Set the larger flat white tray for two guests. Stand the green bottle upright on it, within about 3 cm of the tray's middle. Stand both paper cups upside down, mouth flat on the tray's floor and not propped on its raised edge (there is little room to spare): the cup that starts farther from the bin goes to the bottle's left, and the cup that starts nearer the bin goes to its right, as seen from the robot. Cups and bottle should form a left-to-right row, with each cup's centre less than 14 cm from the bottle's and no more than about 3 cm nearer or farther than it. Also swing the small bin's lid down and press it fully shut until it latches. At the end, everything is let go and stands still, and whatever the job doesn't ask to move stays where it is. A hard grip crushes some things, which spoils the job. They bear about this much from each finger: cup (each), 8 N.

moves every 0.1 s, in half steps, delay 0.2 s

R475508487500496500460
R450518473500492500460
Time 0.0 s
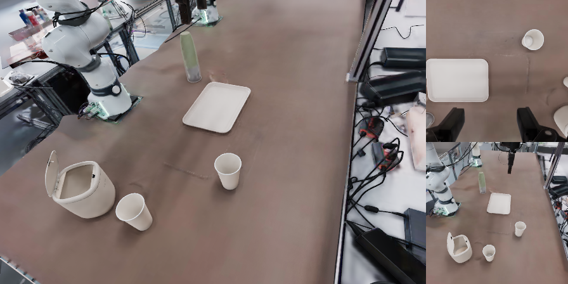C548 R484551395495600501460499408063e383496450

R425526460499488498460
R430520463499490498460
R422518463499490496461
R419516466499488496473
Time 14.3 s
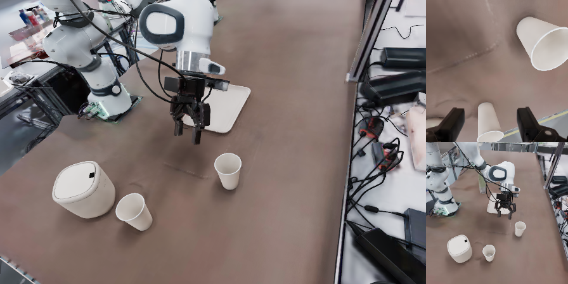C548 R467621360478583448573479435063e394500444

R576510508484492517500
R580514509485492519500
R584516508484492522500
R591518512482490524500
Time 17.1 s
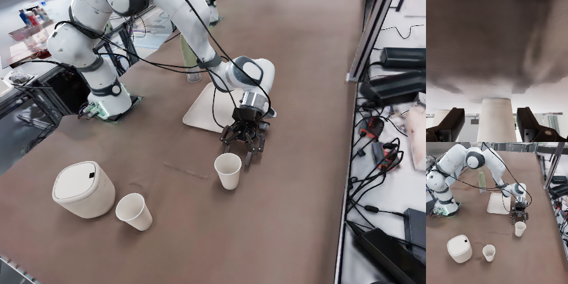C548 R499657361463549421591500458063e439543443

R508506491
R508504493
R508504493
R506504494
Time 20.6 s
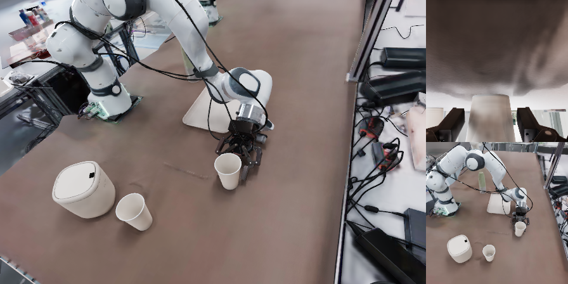C548 R495658348463547420591500458063e439545440

R490512480
R489512478
R490514482
R492514488
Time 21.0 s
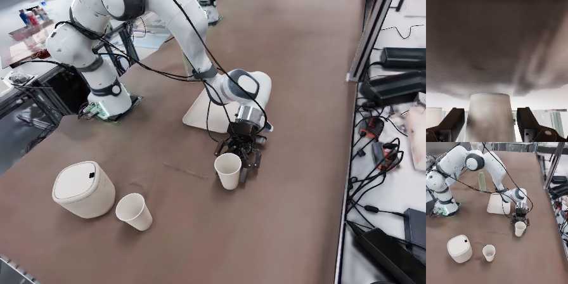C548 R494658346463547420591500458063e439545439

R493512492
R496512495
R497512497
R497512497
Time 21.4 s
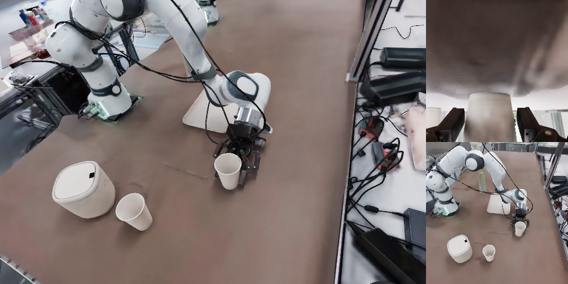C548 R494658344463547420591500458063e438545438

R497512497
R497510497
R497508497
R500506500
R501504502
R501502504
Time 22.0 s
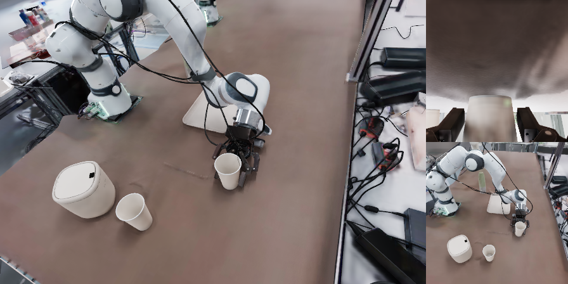C548 R493659344463548420591500458063e438545437

hold
hold
hold
hold
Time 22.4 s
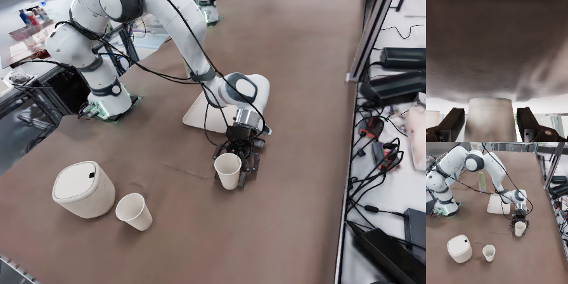C548 R493660344463548421591501458063e438545437

hold
R500494500
R500492500
R500494500
R500496500
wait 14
R501504502
R501506502
R501504502
R500500500
hold
hold
hold
hold
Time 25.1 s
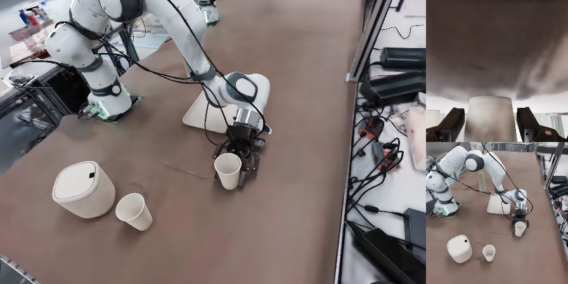C548 R493659344463548421591501458063e438545437

R500500500500500500494
R500500500500500500494
R500500500500500500494
hold
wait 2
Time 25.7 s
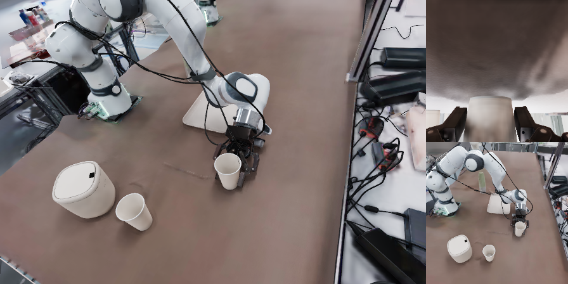C548 R493659344463548421591501458057e438544437

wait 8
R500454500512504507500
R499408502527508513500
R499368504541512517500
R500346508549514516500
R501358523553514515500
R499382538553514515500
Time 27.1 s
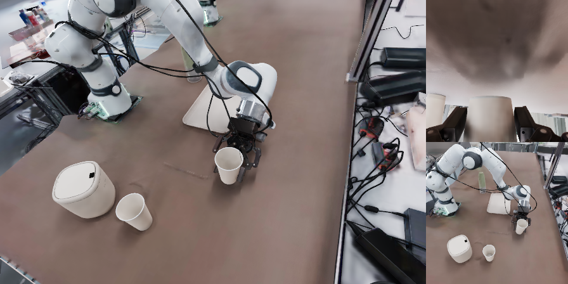C548 R493647344457553427589512456057e435539436

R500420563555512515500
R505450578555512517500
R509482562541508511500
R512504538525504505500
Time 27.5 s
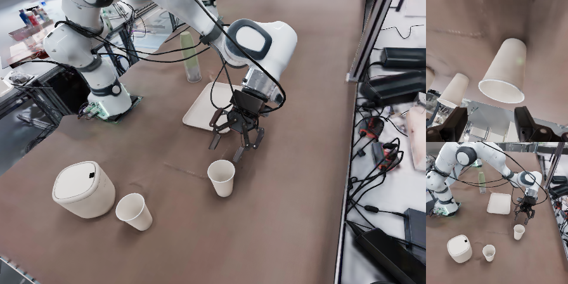C548 R492625348447565445584531456057e429531433

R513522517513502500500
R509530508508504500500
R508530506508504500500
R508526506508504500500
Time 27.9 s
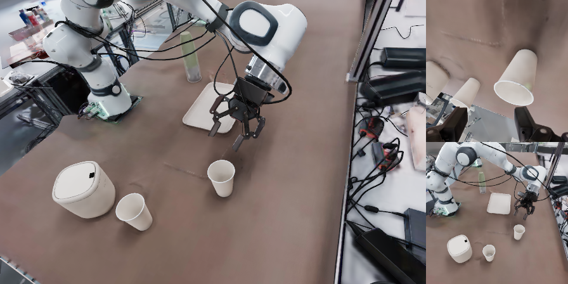C548 R492620353444568453582539459057e429532433

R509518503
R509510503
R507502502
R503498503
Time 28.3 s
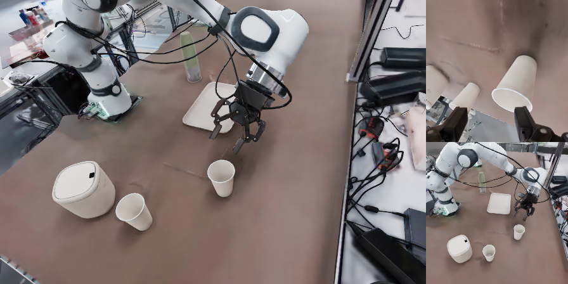C548 R492624354443570456582541459057e430534432

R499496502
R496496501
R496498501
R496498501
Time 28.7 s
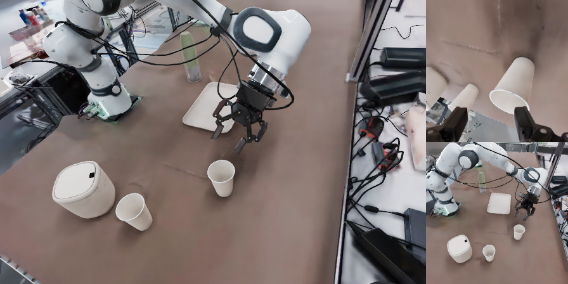C548 R493624354443570457581541459057e431535432

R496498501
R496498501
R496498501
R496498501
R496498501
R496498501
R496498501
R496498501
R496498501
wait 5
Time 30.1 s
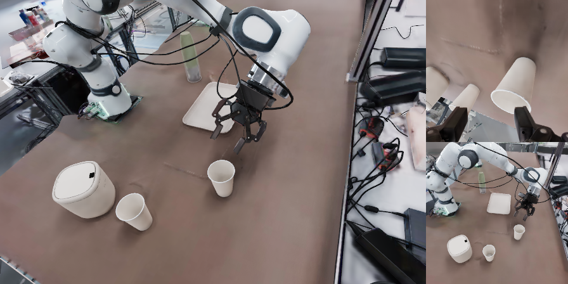C548 R493624354443570457581541459057e431535432

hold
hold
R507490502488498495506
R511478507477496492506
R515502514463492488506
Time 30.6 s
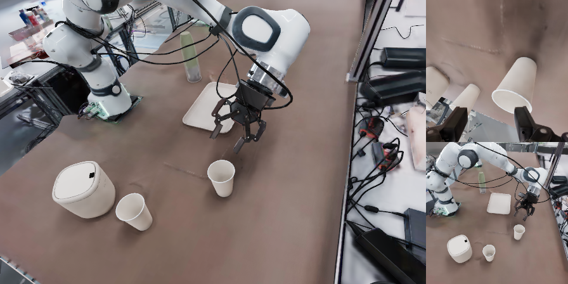C548 R493624355443570457581541459057e430534432

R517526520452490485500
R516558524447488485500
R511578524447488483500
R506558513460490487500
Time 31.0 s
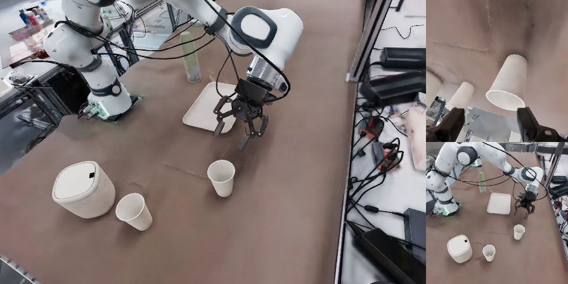C548 R496625357449567446585529455063e430531435

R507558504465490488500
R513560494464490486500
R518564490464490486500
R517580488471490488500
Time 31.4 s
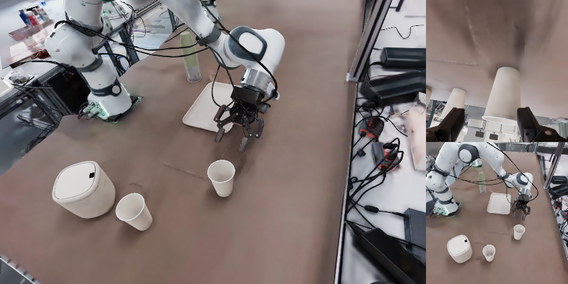C548 R496636361455558432588515455063e431531441

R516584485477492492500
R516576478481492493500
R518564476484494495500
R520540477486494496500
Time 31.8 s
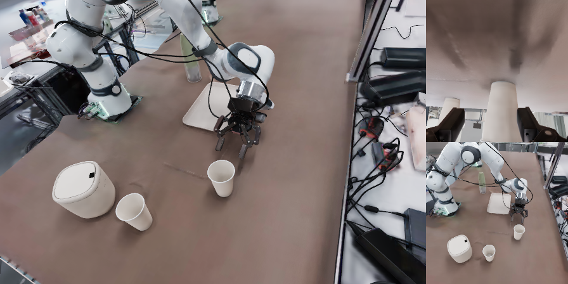C548 R495648362460553425590506456063e434534442

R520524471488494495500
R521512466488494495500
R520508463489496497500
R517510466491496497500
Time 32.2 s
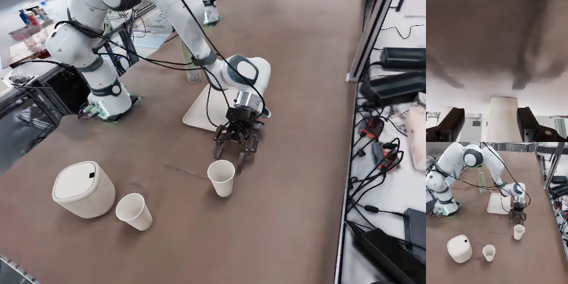C548 R494655360461551424590504457063e436538442

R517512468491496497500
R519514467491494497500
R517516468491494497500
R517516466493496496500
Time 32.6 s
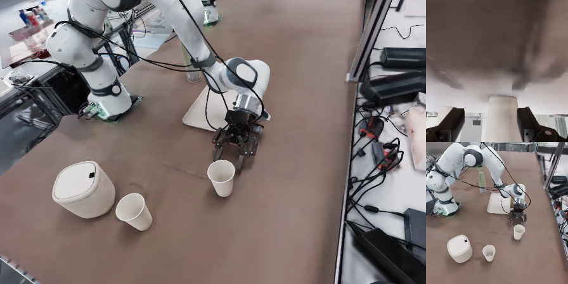C548 R493655357461551423590503456063e436539441

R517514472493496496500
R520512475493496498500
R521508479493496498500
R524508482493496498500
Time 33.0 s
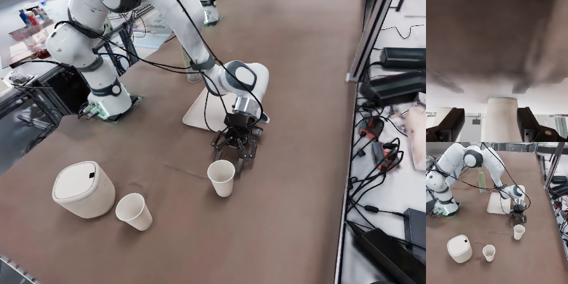C548 R492656355461550423590503457063e437539441

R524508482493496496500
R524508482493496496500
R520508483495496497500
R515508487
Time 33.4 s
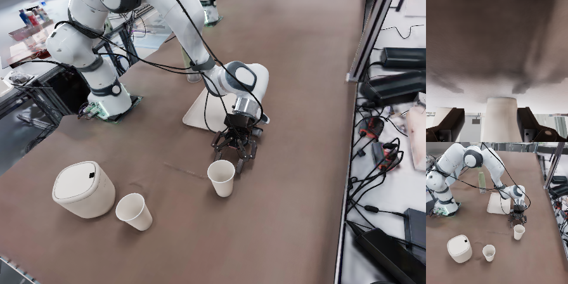C548 R492657355462550422590502457063e437540441

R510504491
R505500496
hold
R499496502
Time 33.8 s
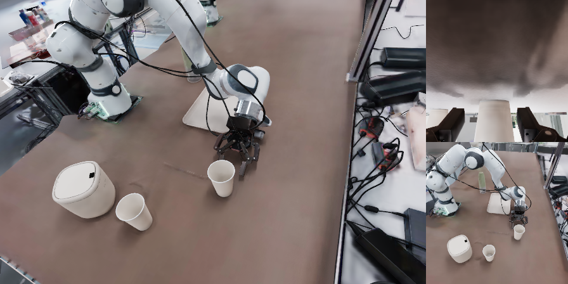C548 R495658353463548421591501458063e438542440

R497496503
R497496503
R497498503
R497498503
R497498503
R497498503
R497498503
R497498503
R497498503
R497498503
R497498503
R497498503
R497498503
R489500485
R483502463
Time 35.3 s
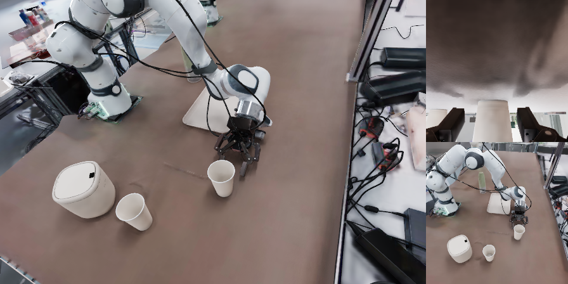C548 R495658353463548421591501458063e438542440

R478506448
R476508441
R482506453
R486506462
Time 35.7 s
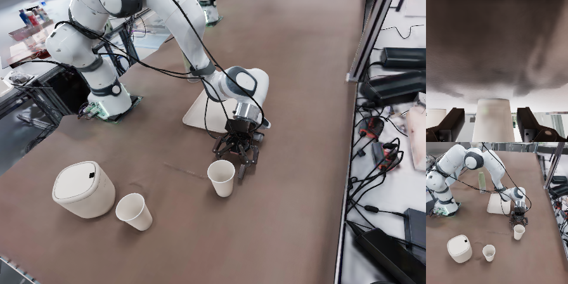C548 R493658349463549421591500458063e437542439

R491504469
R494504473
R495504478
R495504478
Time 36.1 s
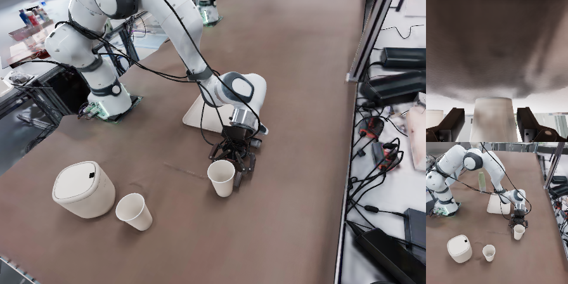C548 R490659343463549421590500457063e436542436

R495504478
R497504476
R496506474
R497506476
